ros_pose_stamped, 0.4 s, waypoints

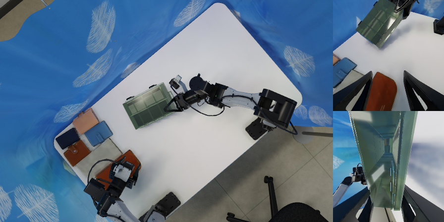R 319 -14 120, 26 90 -36, 2 -37 -93, 47. L 246 250 129, 29 -75 -60, -90 -42 9, 66. Camera 273 27 1459, 3 -2 -100, -64 -76 -1
right_pose: {position: {x: 0.3192, y: -0.0138, z: 0.1198}, orientation: {x: -0.821, y: 0.065, z: -0.116, w: 0.556}}
right_gripper: {position: 0.0473}
left_pose: {position: {x: 0.2456, y: 0.2496, z: 0.1286}, orientation: {x: 0.764, y: -0.466, z: 0.354, w: 0.272}}
left_gripper: {position: 0.0661}

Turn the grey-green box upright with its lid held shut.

right_pose: {position: {x: 0.3139, y: -0.0166, z: 0.1195}, orientation: {x: -0.769, y: -0.285, z: -0.345, w: 0.456}}
right_gripper: {position: 0.0361}
left_pose: {position: {x: 0.2440, y: 0.2512, z: 0.1322}, orientation: {x: 0.767, y: -0.465, z: 0.354, w: 0.265}}
left_gripper: {position: 0.0657}
